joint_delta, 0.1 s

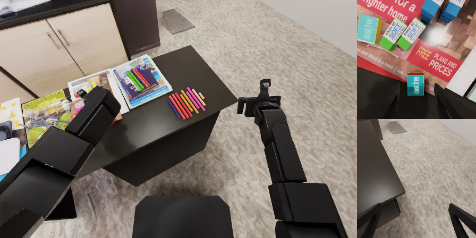R joints -6 8 -1 -85 -1 -1 34, 606 -278 97, 84 -10 -54, -5 -99 12, 99. L joints 25 -21 -29 73 44 76 -59, 559 325 43, 16 23 -96, 84 -54 1, 49. Torso joints 0. Base. Camera 219 26 615, 50 0 -87, 0 -100 0

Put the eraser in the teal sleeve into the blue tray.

L497507509488502491511501 B500500500
